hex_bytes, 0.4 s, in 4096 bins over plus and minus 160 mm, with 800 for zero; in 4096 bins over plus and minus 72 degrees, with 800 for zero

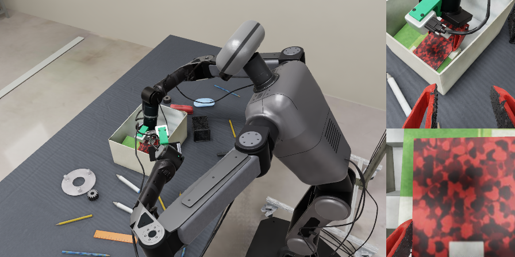R -188 1047 998, -12 96 -26, -90 0 43, 80. L -109 881 816, -18 62 77, 97 0 23, 37. Camera 1127, 0 69 72, 100 0 0

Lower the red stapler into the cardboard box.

8007F780F8088008030008008008008008008009A5
